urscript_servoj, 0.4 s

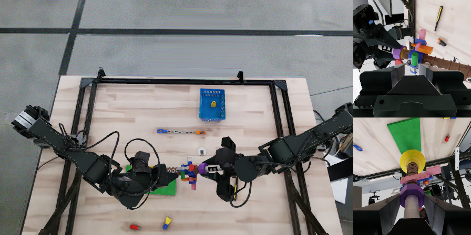R joints 26 81 67 -25 24 29, -115 -64 257, 5 82 -57, -97 17 16, 36. L joints -33 91 74 -21 -41 -109, -144 39 272, 22 -86 -46, 2 47 -88, 22. Camera -296 25 1045, 42 0 -91, 1 -100 0
servoj([0.4569, 1.4176, 1.1768, -0.4436, 0.4139, 0.5132]) # right
rq_move(138) # right
servoj([-0.5709, 1.5820, 1.2948, -0.3728, -0.7094, -1.8969]) # left
rq_move(184) # left

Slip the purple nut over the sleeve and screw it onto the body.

servoj([0.4548, 1.4194, 1.1784, -0.4480, 0.4093, 0.6084]) # right
rq_move(147) # right
rq_move(180) # left
